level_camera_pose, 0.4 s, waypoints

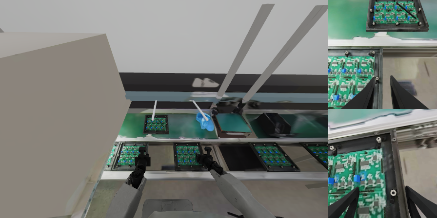R 325 829 288, -9 69 71, 98 18 -5, 70. L -131 723 260, 0 58 81, 100 0 0, 25. Base. Camera 827, 1 70 72, 100 -1 0
R581707322491569571598518495070 L467681315500558581600500500025 B500500500

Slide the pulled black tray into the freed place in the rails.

R570707322491569571598518495069 L467681315500558581600500500026
